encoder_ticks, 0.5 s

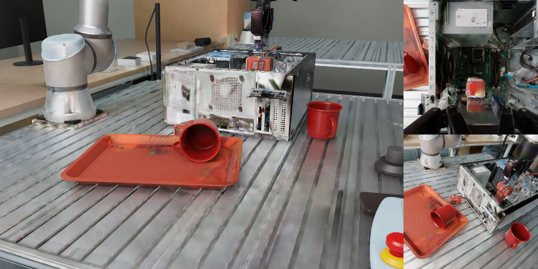R joints 93 -82 96 -105 -90 4, 536 161 224, -1 0 -100, 0 100 0, 59. Camera 796 -886 352, -36 87 -34, 92 38 0
3108,1115,3144,852,1019,2092,59

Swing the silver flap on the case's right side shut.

3108,1113,3142,854,1019,2092,54
